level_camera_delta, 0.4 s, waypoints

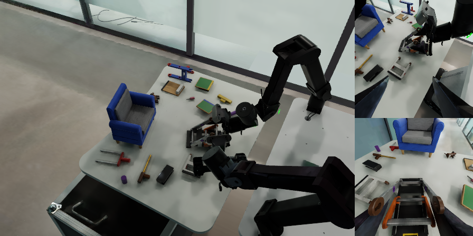R 115 967 788, -88 47 8, 8 -1 100, 85. L 126 893 605, -8 65 76, 99 0 10, 93. Camera 1024, 0 75 66, 100 0 0

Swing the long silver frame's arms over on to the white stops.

R499500501500500501509 L500500500500500500501
